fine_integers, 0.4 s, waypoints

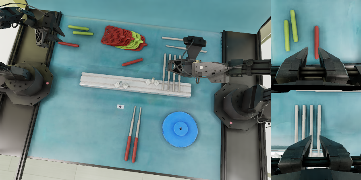R 132 -199 75, 41 8 -91, 1 -100 -8, 18. L 226 358 57, 8 -56 -83, -99 8 -14, 20. Camera -239 -27 897, 29 2 -96, 11 -99 1
13188,-19877,7517,-29930,156,-6385,1831,22647,35849,5668,18066,-20387,7023,1986

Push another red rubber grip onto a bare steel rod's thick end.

13361,-20284,5837,-30161,533,-6607,1801,22715,35818,5669,18034,-20387,7009,1904
